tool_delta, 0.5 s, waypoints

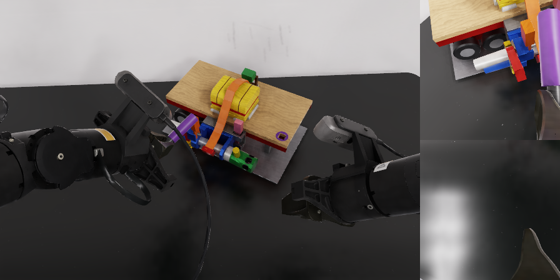R 110 443 230, -55 79 25, 83 54 11, 30. L -86 419 325, 41 69 60, 70 18 -69, 11. Camera 567, -2 78 62, 100 3 0

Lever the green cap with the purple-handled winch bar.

R486481523514474530501 L462603503490514496489
